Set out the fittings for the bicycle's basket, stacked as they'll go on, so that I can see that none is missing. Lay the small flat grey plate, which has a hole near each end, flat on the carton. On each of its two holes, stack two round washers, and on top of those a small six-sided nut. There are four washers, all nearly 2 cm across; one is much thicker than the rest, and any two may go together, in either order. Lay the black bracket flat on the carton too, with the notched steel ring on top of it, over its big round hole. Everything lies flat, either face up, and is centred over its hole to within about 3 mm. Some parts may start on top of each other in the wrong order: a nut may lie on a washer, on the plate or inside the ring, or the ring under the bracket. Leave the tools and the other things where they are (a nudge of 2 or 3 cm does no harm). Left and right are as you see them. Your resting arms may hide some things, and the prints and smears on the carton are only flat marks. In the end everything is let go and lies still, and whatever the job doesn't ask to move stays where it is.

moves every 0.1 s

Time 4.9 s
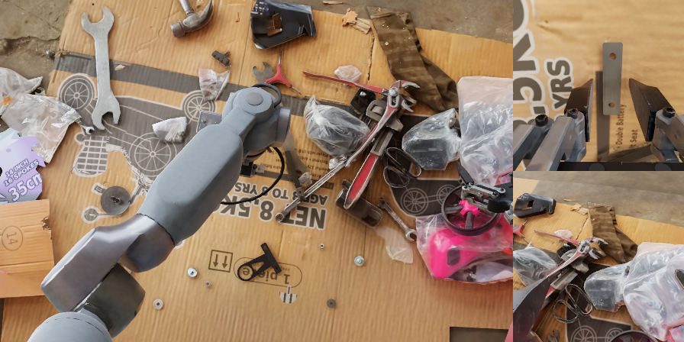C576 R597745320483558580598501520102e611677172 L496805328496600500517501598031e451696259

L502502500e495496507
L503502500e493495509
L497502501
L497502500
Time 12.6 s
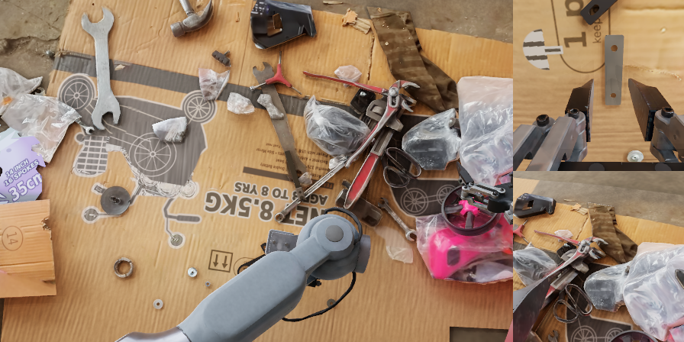C576 R597745320483558580598501520102e611677172 L525802276497600499519502598030e456704226

L480475496500509500500
L466468493500515500500
L449471490501519500500e445493487
L443476486501522500500e440488481
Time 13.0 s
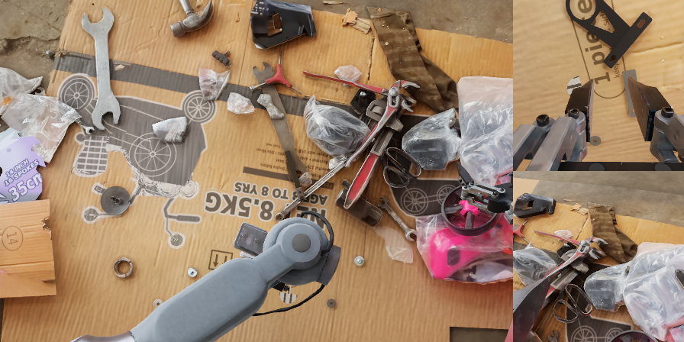C576 R597745320483558580598501520102e611677172 L509792273496600499541502591030e438702224

L436484481500521500500
L435488484500521500500
L434495484500521500500
L434499484500521500500
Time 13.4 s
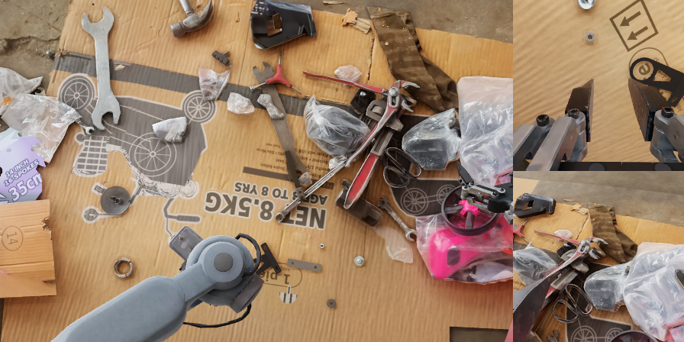C576 R597745320483558580598501520102e611677172 L482789267497600500568502574030e412691219

L433505482500521501500
L434510483500521501500
L445517484499518501500
L454522486499516501500
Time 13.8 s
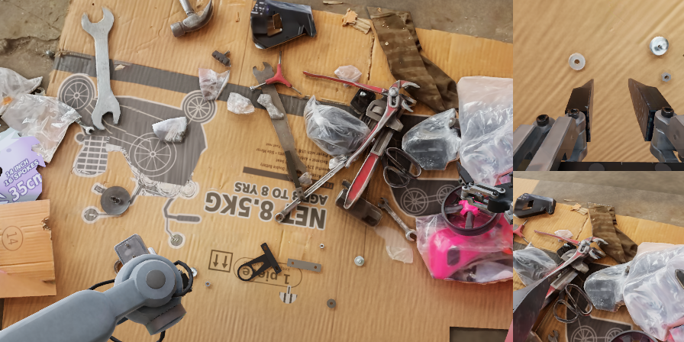C576 R597745320483558580598501520102e611677172 L459794263497600501586502551030e394677218

L473521491499511501500
L483518494499506502500
L496510498
L497504500
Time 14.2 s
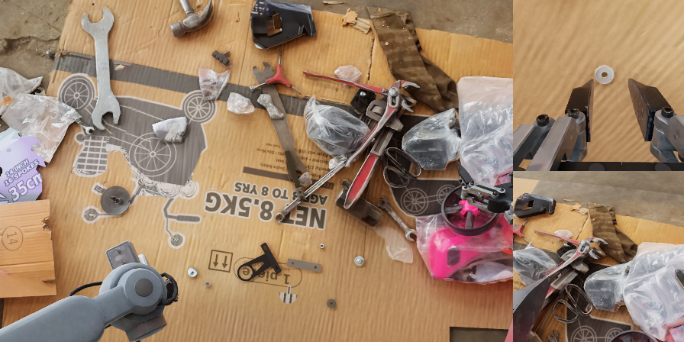C576 R597745320483558580598501520102e611677172 L454799260496600500590503544030e392675218

L499500502
L499500502
hold
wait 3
L499503499
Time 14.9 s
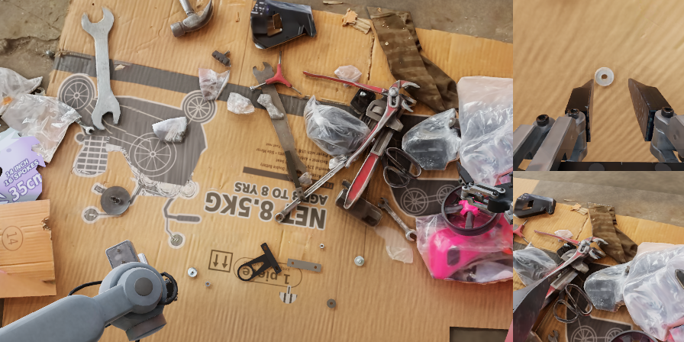C576 R597745320483558580598501520102e611677172 L453799261496600501590503544030e392675218

L498505498
L497507497
L498507496
L498506495
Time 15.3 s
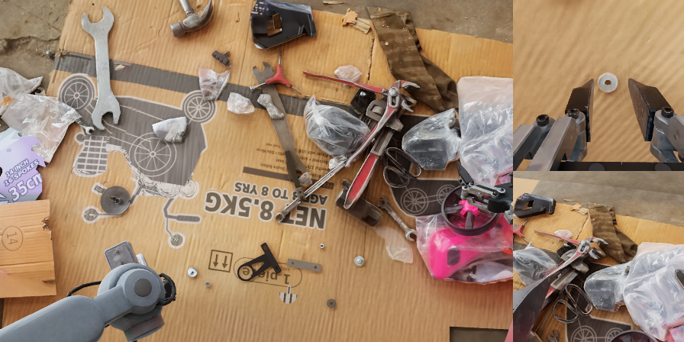C576 R597745320483558580598501520102e611677172 L452802261496600501590503544030e392675218

L499504496
L500503497
L501503498
L501503498
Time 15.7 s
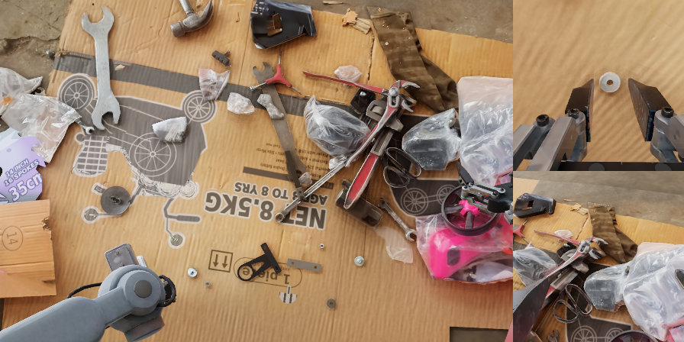C576 R597745320483558580598501520102e611677172 L452803260496600501590503544030e393676218

L500502498
L500502498
L500502498
L500503499
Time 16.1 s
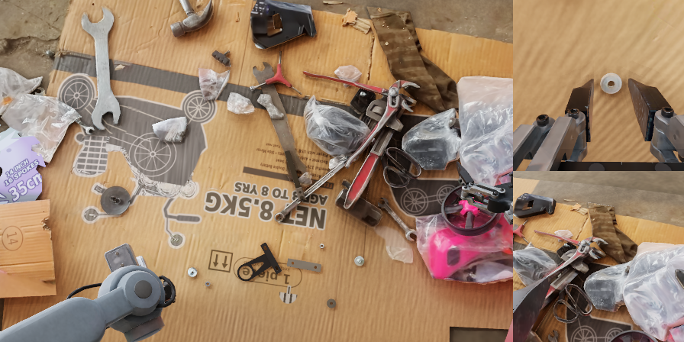C576 R597745320483558580598501520102e611677172 L452804260496600501590503544030e393676218

L500503499
L501502499
L500500500
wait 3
L500501500
L500502500
L500502500
L500502499
L499502499
L499502499
L499502499
L499502499
L499502499
L499502499
L499502499500500500481
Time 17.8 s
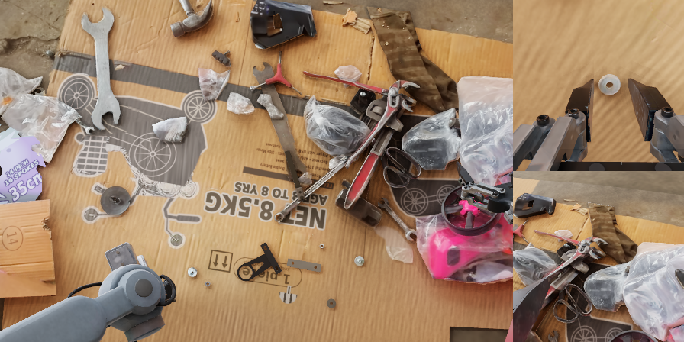C576 R597745320483558580598501520102e611677172 L453804261496600501590503544027e393676218

L500502499500500500481
L498502498500500501486
L498501498500500501494
L498501498500500501494
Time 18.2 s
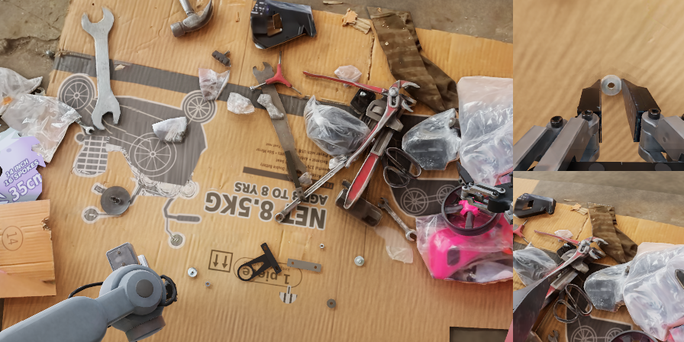C576 R597745320483558580598501520102e611677172 L453804261496600501590503544017e393676218

L498501498500500500494
L498501498499500500504
L498501498
L499494499
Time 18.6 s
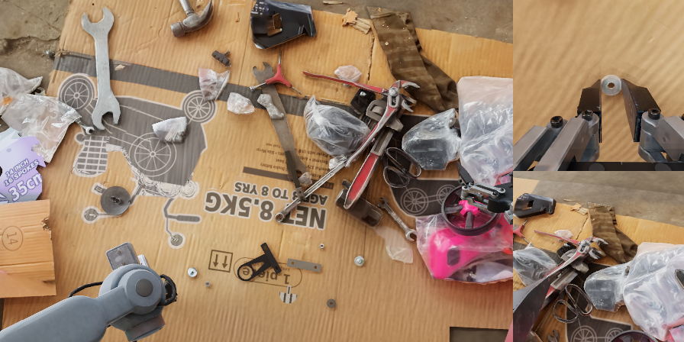C576 R597745320483558580598501520102e611677172 L453804260496600501590503544017e393676218

L500487499
L517475505
L532467510
L554469518
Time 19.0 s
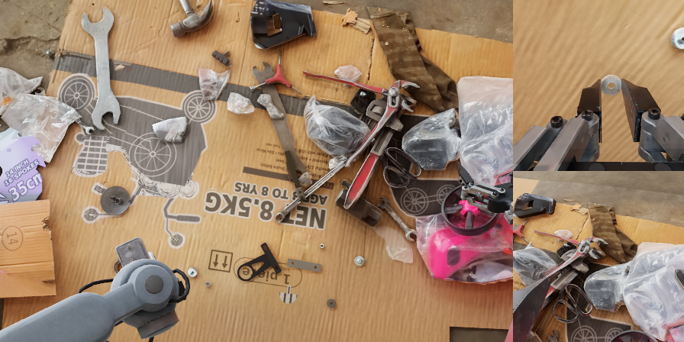C576 R597745320483558580598501520102e611677172 L460795262494600499590505544017e396679220

L562475521
L568484521
L566490521e550536516
L565497520e554533518
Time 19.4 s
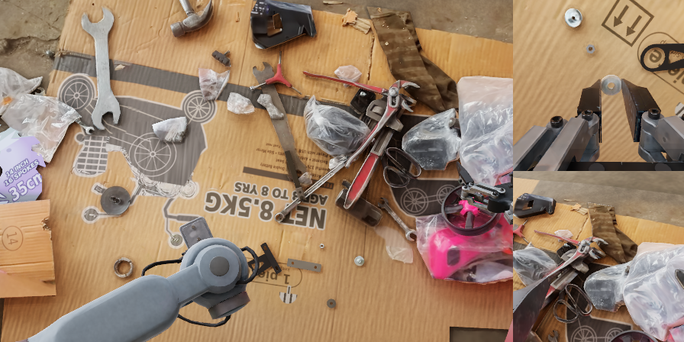C576 R597745320483558580598501520102e611677172 L487789269496600500590503544017e413692225

L563502519
L561510519
L560515519
L547522514
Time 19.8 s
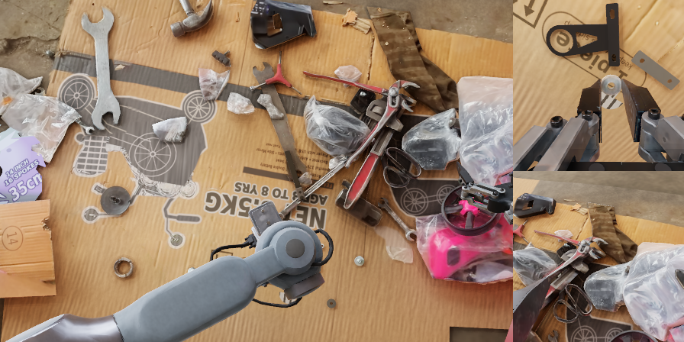C576 R597745320483558580598501520102e611677172 L513792275497600501590502544017e435701233

L535527511
L516526506e518501518
L506519502e506498516
L498510502
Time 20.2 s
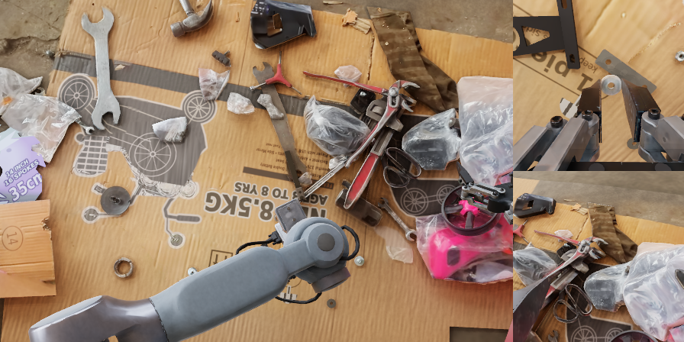C576 R597745320483558580598501520102e611677172 L520801277496600500590503544017e444702238

L498503500
hold
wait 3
L500502502500500500508
L498503504
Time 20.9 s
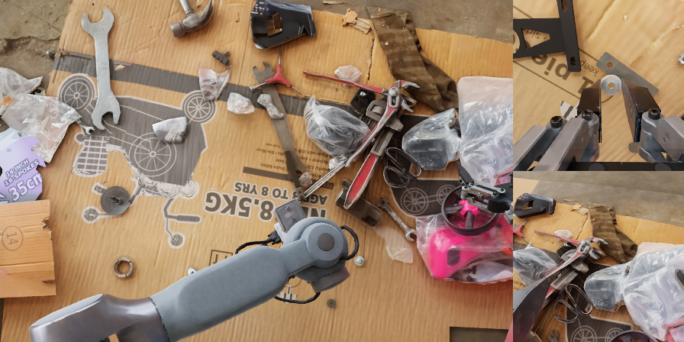C576 R597745320483558580598501520102e611677172 L519802278496600500590503544018e444702239

L497505506
L497505506e494496513
L496505506e493495516
L494504507
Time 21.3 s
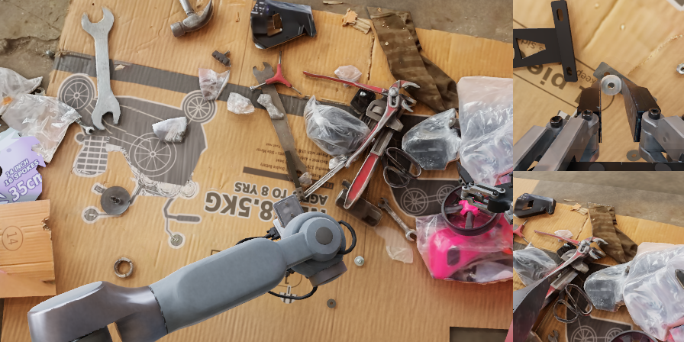C576 R597745320483558580598501520102e611677172 L519803280496600500590503544018e443701243

L496504503
L498504500
L499503500e496497509
L499503500e495496511
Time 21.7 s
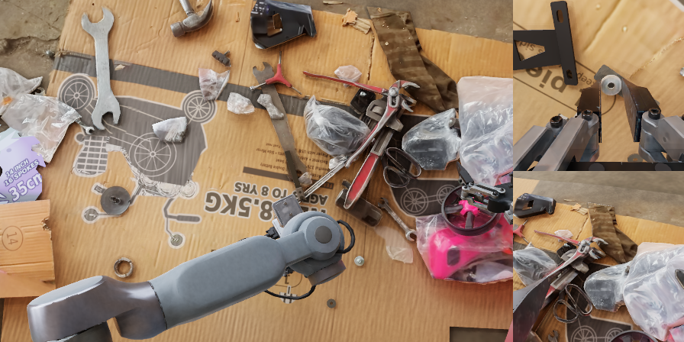C576 R597745320483558580598501520102e611677172 L519804280497600500590503544018e443700245

L497502502
L497502500
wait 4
L498500500
hold
